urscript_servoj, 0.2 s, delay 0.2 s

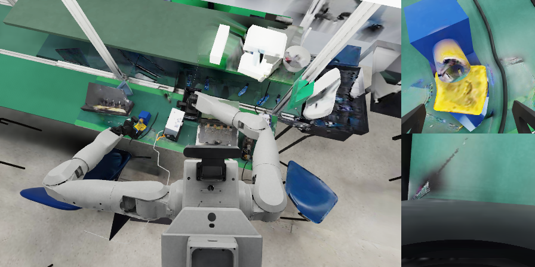R joints -61 -10 93 59 -23 -42 43, 614 125 38, 2 24 -97, 100 -7 0, 60. L joints 33 82 -76 -92 57 10 19, 473 481 63, 44 -35 -83, -64 -76 -2, 88. Camera 8 28 1436, 30 1 -95, 1 -100 -1
servoj([-1.0717, -0.1708, 1.6276, 1.0215, -0.4020, -0.7409, 0.7555]) # right
rq_move(85) # right
servoj([0.5766, 1.4351, -1.3277, -1.6092, 0.9897, 0.1707, 0.3266]) # left
rq_move(5) # left

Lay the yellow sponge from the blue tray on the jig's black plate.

servoj([-1.0820, -0.1816, 1.6242, 1.0459, -0.4019, -0.7552, 0.7605]) # right
rq_move(86) # right
servoj([0.5782, 1.4174, -1.3260, -1.5982, 0.9855, 0.1750, 0.3147]) # left
rq_move(2) # left
